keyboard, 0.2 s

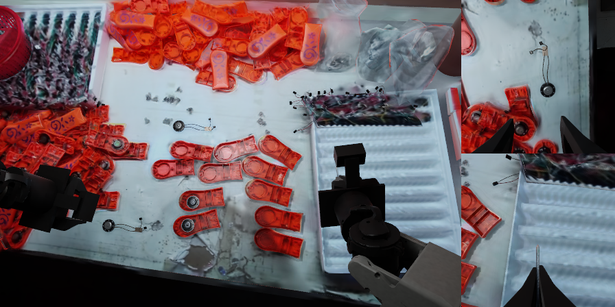R 111 709 154, -6 78 63, 100 0 9, 2. L -349 664 109, 25 97 -6, -23 0 -97, 42. Camera 782, -12 95 29, 99 12 0

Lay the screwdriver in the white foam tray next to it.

R> f13 w1 x2
